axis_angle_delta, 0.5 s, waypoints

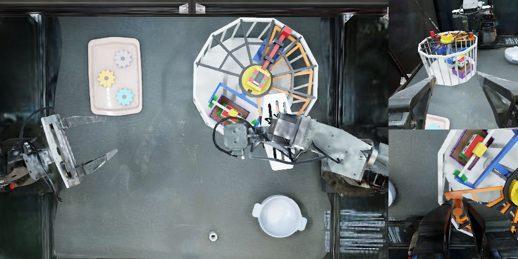R 92 -175 198, -1 4 -100, 99 10 0, 11. L 80 180 251, 29 -95 -13, -95 -28 -10, 62. Camera 113 0 897, -3 -1 -100, 0 -100 1

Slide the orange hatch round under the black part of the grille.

right position: 1.1 -3.3 -0.8; rotation: -0.18 0.02 0.98 8.3; gripper: 1.1
left position: 0.0 0.0 0.0
